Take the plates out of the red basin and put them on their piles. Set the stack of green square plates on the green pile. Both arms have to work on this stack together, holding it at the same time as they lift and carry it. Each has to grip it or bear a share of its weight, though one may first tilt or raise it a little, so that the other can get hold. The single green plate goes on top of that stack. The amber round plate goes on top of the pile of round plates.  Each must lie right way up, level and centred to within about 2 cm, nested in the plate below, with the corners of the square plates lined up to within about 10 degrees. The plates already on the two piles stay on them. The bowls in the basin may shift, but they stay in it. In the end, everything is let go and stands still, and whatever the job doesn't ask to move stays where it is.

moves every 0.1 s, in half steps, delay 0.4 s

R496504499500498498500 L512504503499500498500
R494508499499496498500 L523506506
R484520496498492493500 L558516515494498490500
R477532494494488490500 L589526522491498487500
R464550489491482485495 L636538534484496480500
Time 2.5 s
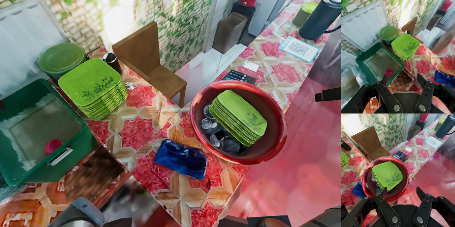C560 R607589310499589546600498506087 L387584301498588548600501502087

R452564486490476481495 L673548543480496472500
R436582482486470474492 L704558551477496467494
R425596479485464469490 L723560556476494465494
R415610477482458465491 L735562557474494465492
R407618475481454462493 L741564558474494465490
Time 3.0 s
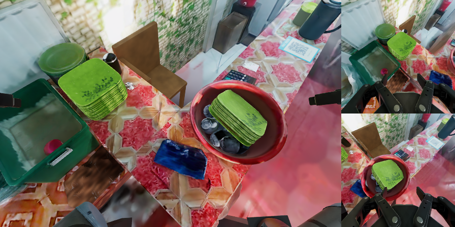C560 R604593310500590544599495511087 L397587304502589545600496503087

R404624472481452460491 L743566557474494465495
R402628471479450460493 L745566557474494465500
R405630474482452458492 L747566558474494463500
R409630475484454459493 L747566558472494462500
R426626483489462462494 L747566558472494462500
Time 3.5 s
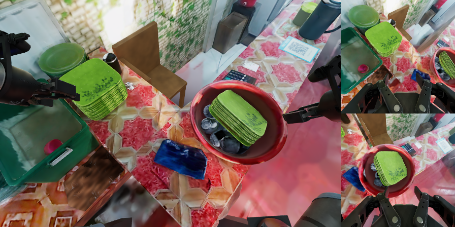C560 R592607306507593537593481531077 L429596312518592534597478508081

R441624489492468465495 L747566558472494462500
R459612498500478469500 L747566558472494462494
R474604504502484474500 L747566558474496463494
R488588507505490479500 L747564560474496463491
R496574509508494484500 L747564560474496463490
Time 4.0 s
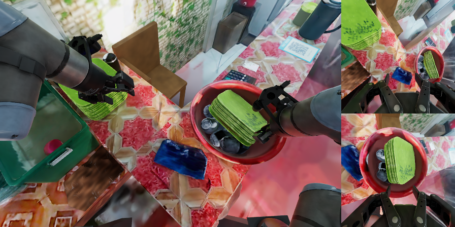C560 R578627303518593531578467554068 L466606322535591522591461515077

R500556508507496487500 L742570556474494463495
R502540507506498491500 L736574553476494465500
R503526505503500495500 L716588544479496470500
R501516504 L697598537483496477500
R501508502 L661602524487498484500
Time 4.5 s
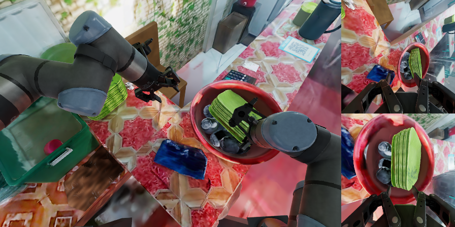C560 R574641303527590534568457559066 L503616331552585511581447524070

R500504502 L632602517492498490500
L597584510496500493500
L569568505
L543544502
L524526502
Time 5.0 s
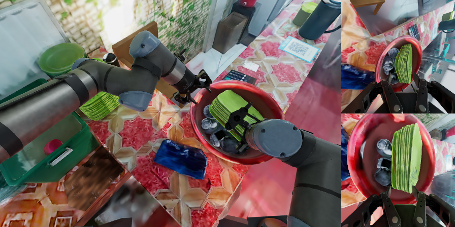C560 R575645304530588536566454559066 L534629337564577504572439531068

L514514501
L508506502
L504502501
hold
hold
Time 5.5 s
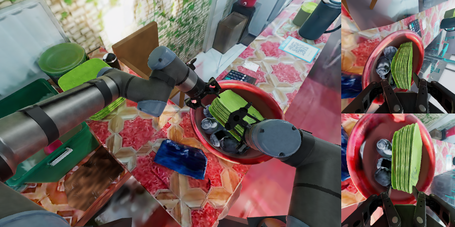C560 R575646304530588536566454559066 L544639338565576503571437532068

hold
hold
hold
hold
hold
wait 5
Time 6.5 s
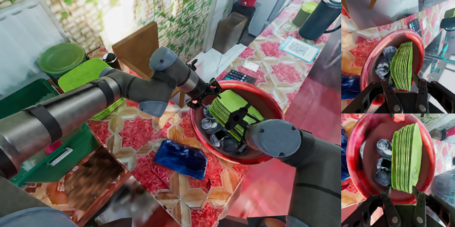C560 R575646304530588536566454559066 L545639338566575502571437532068

hold
R503504503502498499500 L504506499500498500500
R507508504 L509510498
R511512507505498495500 L513514497501496502500
R512516511508498494500 L520518495501494502500
R514518512511498490500 L522522495501494502500
R515518514514498487500 L524524496
R515518514514498487500 L523526498
R513518514514500487500 L523526498
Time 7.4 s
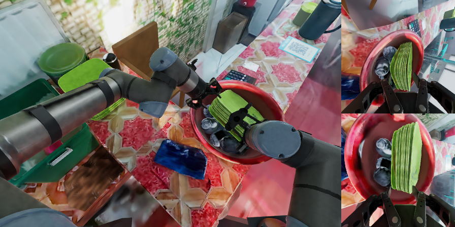C560 R575646304531588537566452559066 L545639338565575504571437533068

R513520516511500488500 L523528500
R513520516508500492500 L524526502
R513520516506500493500 L524524502
R514520518506500493500 L526524502
R516520518505500495500 L526522502
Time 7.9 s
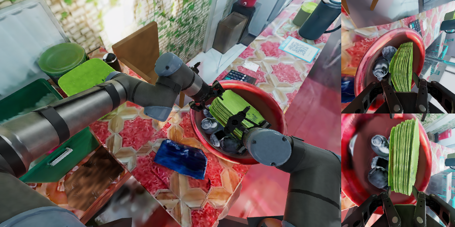C560 R578649306535583542562445556066 L548642338565576506570438534068

R516518518 L526522502
R516518518 L526522504
R516520518 L524522504
R509516513500500498491 L518518502500500500491
R504512507500500500491 L512512501500500500491
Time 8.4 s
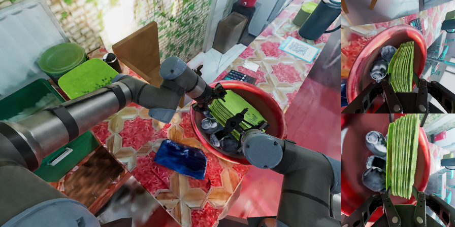C560 R580652309539580545560441554066 L551646338565576506570438534068

R500506500500500500460 L504508499500500500460
R495502497500500500460 L499504498500500500460
R495500495500500500460 L499502498500500500460
R495498495500500500460 L499500498500500500460
R497498497500500500460 L499498498500500500460
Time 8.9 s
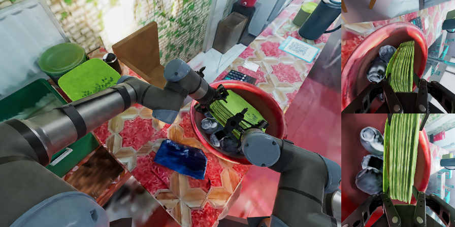C560 R581654311539580546559440553063 L554648339565576506570438534064

R498498500500500500460 L498498500500500500460
R498498500500500500460 L500498500500500500460
hold
R496490501 L498490500
R494482500 L496482501
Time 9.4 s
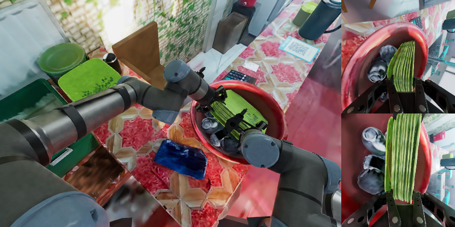C560 R581655310539580546559440554048 L554649338565576506570438534049

R489456503502502499490 L489458501503500497490
R484434506505502497490 L484436504503500495490
R478406507506502493490 L478408507506500493490
R473386508506500493490 L472390505506500491490
R462374511509498490490 L459378506509498490490
R451366513511496488490 L447370505509496488490
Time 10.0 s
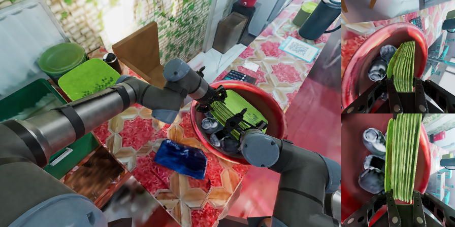C560 R580653310540580546559440554048 L553647338565576506570438534049

R429376519514490485490 L418380506515492483490
R412390523517486482490 L394394504517486480490
R385418533522476477490 L359424504522478477490
R364444540527470474490 L333450501528470472490
R348468546530464470490 L312476502530464470490
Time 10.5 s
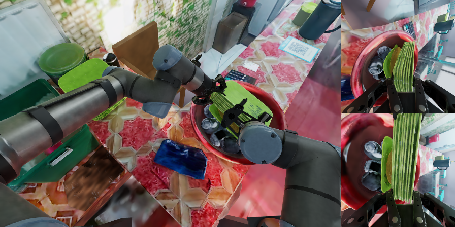C560 R576637311543576548556435552048 L548631339568573509567433532049

R336484552533460469490 L300494501533460469490
R331492557533456469490 L295504502533456469490
R328496560532454471490 L293510502532454471490
R329496564531450475490 L298510501529450474490
R330496569529448476490 L300510499529448476490
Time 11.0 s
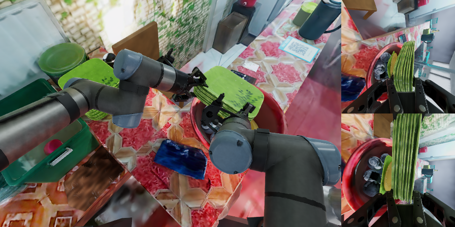C560 R559626316545564562541423550048 L527621340575562525554422531049

R337494573525446482490 L309508497526446480490
R343494574523446483490 L320508496521446483490
R356492571517448488490 L337504494517446488490
R367490570515450491490 L353502494513448491490
R375490570512450493490 L365500495510450492490
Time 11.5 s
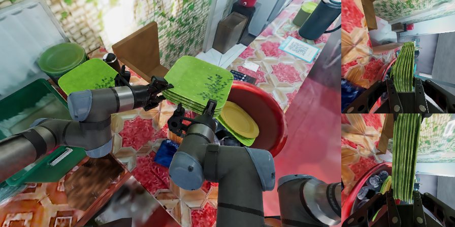C560 R533625325535547581517412544048 L496622340573545552534411529049

R379490571509450496490 L373498495508450494490
R370490581509442498490 L369498496505444495490
R358492590506436500490 L362498498505438497490
R340492604506430501490 L354496505504432499490
R327490615506424501490 L350494508502428500490
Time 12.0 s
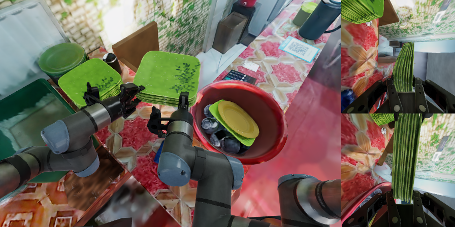C560 R511625336514539591500408539047 L471623340557535574520406529049

R317490621506422501490 L348494513502426500490
R310488624506420501490 L350494516502426500490
R304488624506422501490 L354494523502426500490
R300488625506422501490 L355494528502426500490
R303496618503428503490 L359502535502432499490
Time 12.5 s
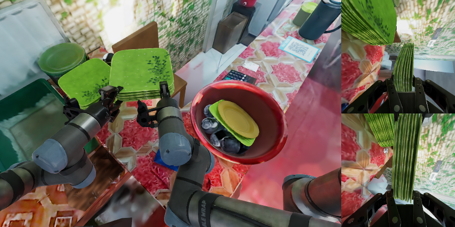C560 R489625349485538591487408537047 L450624341530534589509406532049

R305504610503434503490 L363510538502438499490
R322518592503448503490 L373524538502452499490
R339530575501460502490 L380536536502462499490
R365538555501474502490 L395542531502476500490
R387542540501482502490 L409546527500484500490
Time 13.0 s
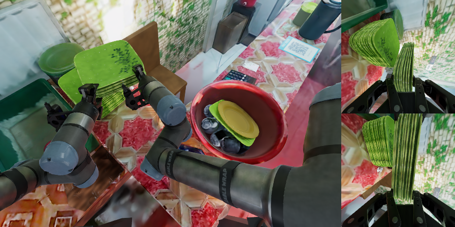C560 R460625367451537579474408528047 L428624344494533594497406533049

R417536527501490502490 L431540520500492500490
R438528517501494502490 L449532516
R461516509 L468522511
R474508504 L480514505
R485502500 L491508502
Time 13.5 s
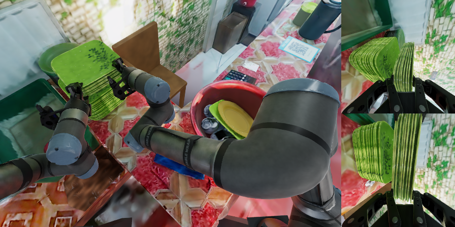C560 R437630378436537568470407522047 L410629349476533591490406532049

R490498500 L496504501
R494496499
R494496499
R496494499
R496494499
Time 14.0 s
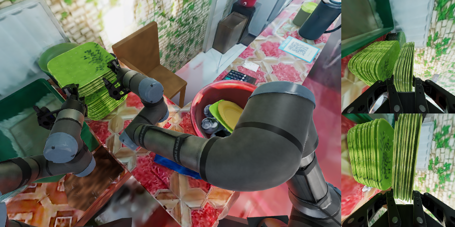C560 R432634380435537567470407521047 L405632350475533591490406532049

R498494500
R499496498
R499496498
R499502498 L504506501
R497506497500498500490 L502512500500500498490
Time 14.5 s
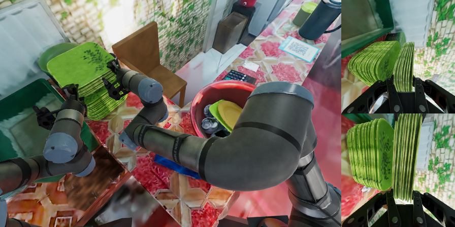C560 R431634380435536567470407521047 L405632350475533591490406531049

R495520497499496498490 L502524499499498496490
R494530499499496496490 L503536497499496496490
R492538498497494495490 L501544496498496493490
R492542498497494495490 L503550495498496493490
R492538498497496495490 L503544497497496495490
R495530497 L503536497
R492516500499498498514 L502520500499498498514
R489502501500498498511 L501506504499498498511
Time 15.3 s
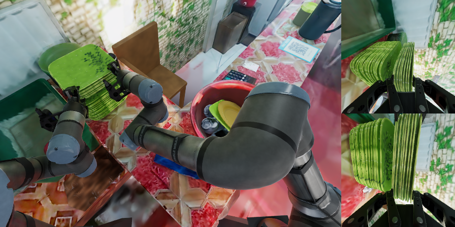C560 R431637380434538565468408521047 L404636350474534591488406531049

R486494507494498492522 L500498510491500496521
R483488510489500487522 L498492516483502494521
R483490512482502481527 L497492520473502491525
R488494516476504473515 L493494519466502489515
R493498513474504473509 L494498515464500489508
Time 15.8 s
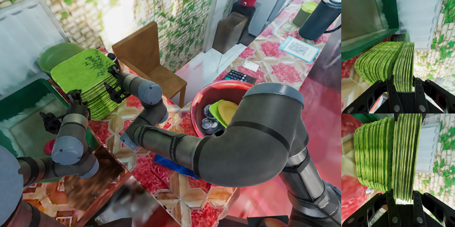C560 R430642380434540564466409522048 L404641350473535590485406532050

R498500510474504471506 L495502511464500489506
R502500507481502479500 L499502506473500491500
R503500505487502486500 L500500502481500493500
R505498503494502492500 L500500500491500496500
R505498503 L498498500
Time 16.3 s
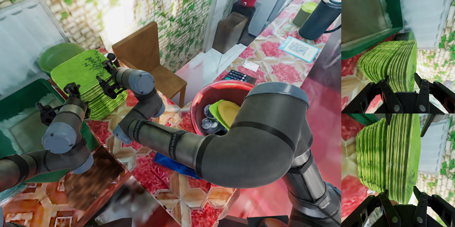C560 R427641381439552560457415530074 L404640352476548584482412545075

R505498503
R505498503
R505498503
R503498503
R504498501
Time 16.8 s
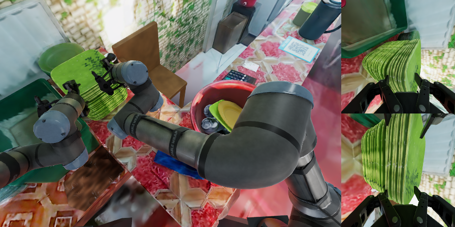C560 R426641382443560557451420536075 L404640353478556580479417553075

hold
hold
hold
hold
hold
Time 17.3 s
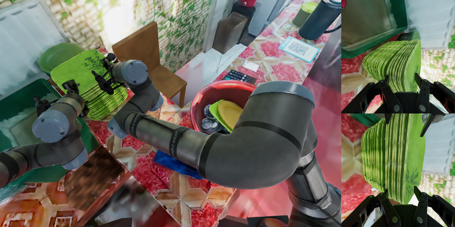C560 R427641382444560557451421536075 L403640353478557580479418553075

R506498491 L505496489
R515492483 L508492477
R528484470 L515484456
R539478458 L521476439
R560458441 L530456413
R577440424 L537436394498502501500
R608434407494510500500 L563434398493512502500
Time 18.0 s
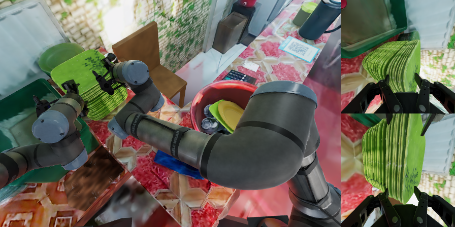C560 R428640381444560557451420536075 L403639352478556580479417552075

R634436393489522501500 L584438410489520503500
R667456383480542505492 L632454442480540505493
R694474375471558507492 L672470471471558507493
R714492372467570508487 L714480494464576512487
R724500371465576510487 L743484509458588512487
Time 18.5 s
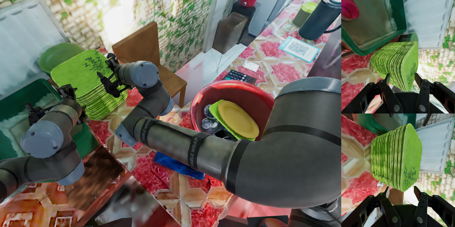C560 R438633372445560557452420537075 L408632340479557580480418553075

R730506370463580509488 L762488516455596514488
R733508369463582509490 L774490519453600515489
R735510369463582509489 L778492518453602515489
R735510367463584509490 L780492517451602515490
R735510367463584509488 L780492517451602515488
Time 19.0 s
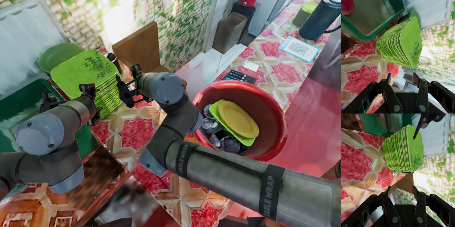C560 R467628354460567562470426560065 L434627336500568573502427568066

R733510367462584511490 L780492517451602515489
R733510367462584511488 L780492517451602515488
R733510367460584511490 L778492516451602515489
R734510365461584509489 L777492514451602515488
R734510365461584509490 L777494514451604515489
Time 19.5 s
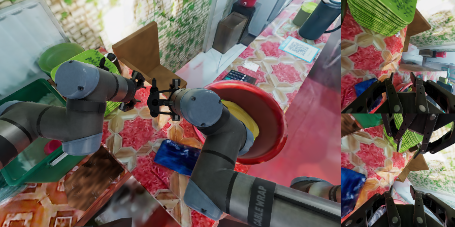C560 R502628335483578560504440580053 L475625340526584547545446571053

R725508369463580509490 L762514508453596513490
R713508374465576508491 L749534503458590512490
R684506390469566507492 L709576488465572510493
R660506404472558505493 L675612478471558507495
R621506427478544505495 L627632470481538503500
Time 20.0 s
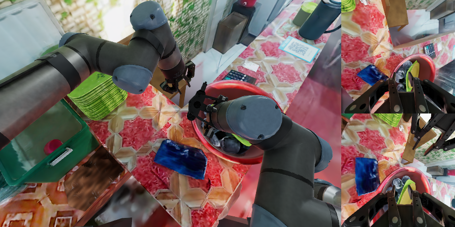C560 R537629315501589546543458580040 L517624345534594507582467548039

R590504444483532504500 L590640469489524503500
R556504465489520501500 L558620473494512500500
R533502477494512500500 L538596479498506501500
R517502488496506499500 L523568483
R510502494 L513542489
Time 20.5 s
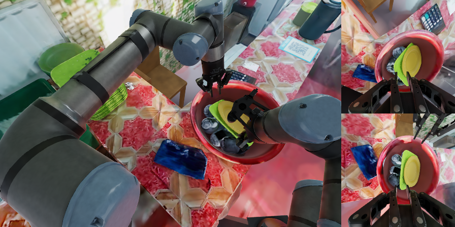C560 R563630300510595530569471566031 L547635344527594480595477520030

R505502497 L506524491
R502502499 L503514495
L501510496
L501508496
L500506498
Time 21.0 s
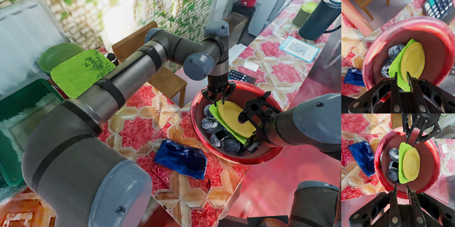C560 R569630296511596526574474562030 L553647342525594477596478517030

L500504498
hold
hold
hold
hold
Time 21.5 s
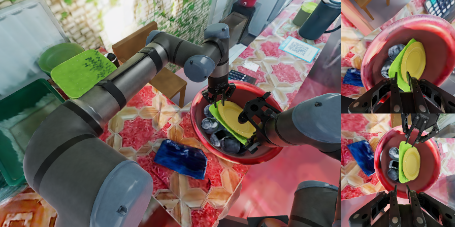C560 R569630296512596526574474562030 L554649341525594477596478517030

L502506499
L505514497
L512532493502500500500
L518548492
L523558489503500503500
L526566488
L529558491
L531550493504500499500
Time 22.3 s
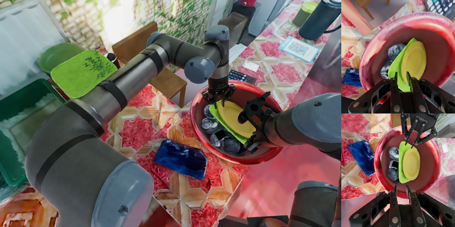C560 R569630296512596526574474562030 L554651340525594477596479517030

L528542495503498495494
L524536496503496488494
L519528497503496486489
L513522497502496484489
L504510499503498488475
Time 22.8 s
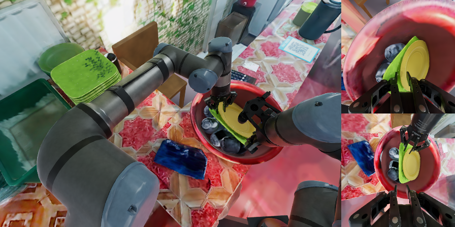C560 R569630296512596526574474562030 L558660339524595478596479516030

L496502501502498492476
L494498500501498496480
L495494503500500498481
L497494503502500499488
L497494503502500499488
